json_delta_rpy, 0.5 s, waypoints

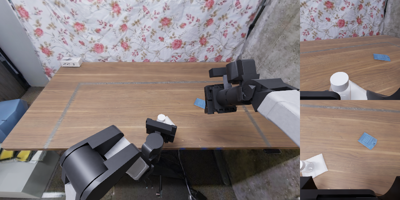R 357 -220 190, 62 5 -78, 10 -100 1, 49. L 380 -35 62, 94 -34 -5, -34 -94 0, 74. Camera 11 43 627, 69 -3 -73, -3 -100 1

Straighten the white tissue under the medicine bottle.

{"right": {"position": {"x": 0.0, "y": 0.0, "z": -0.1}, "rotation": {"roll": 0.1, "pitch": 0.0, "yaw": -0.1}, "grip": 0.65}, "left": {"position": {"x": -25.1, "y": 14.2, "z": 1.9}, "rotation": {"roll": 2.0, "pitch": 2.7, "yaw": 1.3}}}
